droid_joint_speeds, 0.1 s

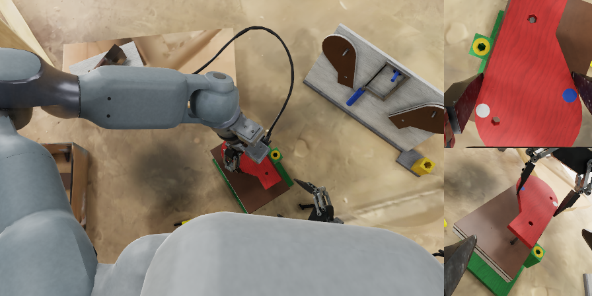R joints -48 13 -68 121 -9 4 30, 190 -103 248, 53 69 -49, 81 -25 53, 100. L joints -5 -56 77 -101 -15 26 47, 282 -16 192, -20 -33 -92, -85 53 0, 84. Camera 103 41 1190, 20 2 -98, 11 -99 0

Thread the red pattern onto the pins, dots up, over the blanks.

[0.00, 0.00, 0.00, 0.00, 0.00, 0.00, 0.00, 0.00, 0.05, -0.06, 0.01, 0.02, 0.01, 0.05, -0.05, 0.57]
